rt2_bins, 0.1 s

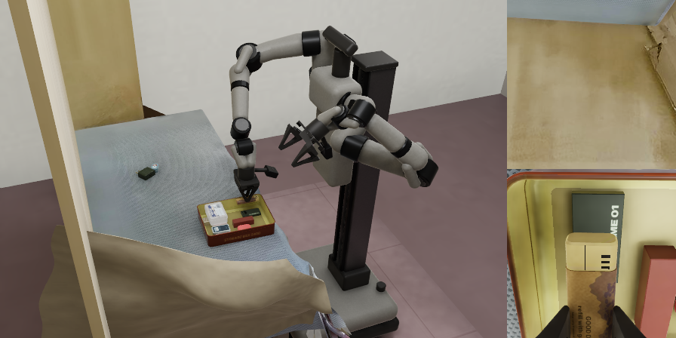R 346 67 78, 0 0 -100, 4 100 0, 20. L 279 261 358, 79 0 -62, -3 100 -4, 89. Camera 829 1504 1233, -28 -78 -56, -94 33 0

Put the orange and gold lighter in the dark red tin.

0 128 129 121 128 128 129 255 128 128 128 128 128 128 2
